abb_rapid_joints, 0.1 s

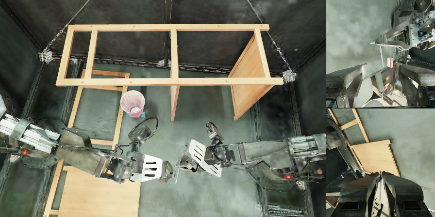R joints 10 -19 37 -3 29 120, -63 -80 203, -9 68 -73, -34 -71 -62, 4. L joints -17 3 4 21 43 -117, -98 -39 252, 5 -68 -73, -1 -73 68, 48. Camera -155 -27 890, 38 2 -93, 9 -100 1
T_ROB_R: MoveAbsJ [9.6,-19.4,36.7,-3.0,29.5,120.0], vmax, fine, tool0;
T_ROB_R: g_MoveTo 3.5;
T_ROB_L: MoveAbsJ [-16.8,2.6,3.6,20.6,43.5,-116.9], vmax, fine, tool0;
T_ROB_L: g_MoveTo 47.7;

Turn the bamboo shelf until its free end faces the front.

T_ROB_R: MoveAbsJ [7.0,-21.0,32.1,1.3,37.5,111.0], vmax, fine, tool0;
T_ROB_R: g_MoveTo 0.0;
T_ROB_L: MoveAbsJ [-14.4,-0.1,-0.9,18.1,51.3,-107.5], vmax, fine, tool0;
T_ROB_L: g_MoveTo 50.6;
